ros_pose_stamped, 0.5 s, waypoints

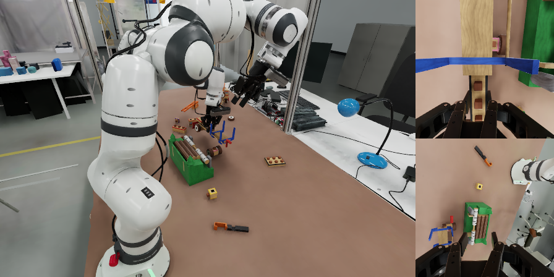R 446 -258 399, -51 13 -85, -84 -28 47, 50. L 450 51 107, -11 -2 -99, -98 -18 11, 32. Camera 53 -936 716, 30 79 -53, 93 -36 0
right_pose: {position: {x: 0.4458, y: -0.2581, z: 0.3985}, orientation: {x: 0.759, y: -0.590, z: -0.252, w: 0.112}}
right_gripper: {position: 0.0499}
left_pose: {position: {x: 0.4495, y: 0.0513, z: 0.1070}, orientation: {x: 0.769, y: -0.637, z: -0.037, w: 0.043}}
left_gripper: {position: 0.0318}

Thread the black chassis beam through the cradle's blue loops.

right_pose: {position: {x: 0.3682, y: -0.3095, z: 0.3698}, orientation: {x: 0.763, y: -0.592, z: -0.239, w: 0.102}}
right_gripper: {position: 0.0497}
left_pose: {position: {x: 0.4540, y: 0.0654, z: 0.1013}, orientation: {x: 0.759, y: -0.651, z: -0.014, w: 0.009}}
left_gripper: {position: 0.0002}
